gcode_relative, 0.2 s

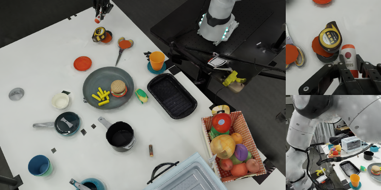R 381 -494 102, 48 11 -87, 19 -98 -2, 29. Camera 957 402 1023, -36 -35 -86, -70 71 0

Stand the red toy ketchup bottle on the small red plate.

G91 G1 X24.4 Y13.3 Z18.3 A-2.1 B9.0 C6.1 S0.4
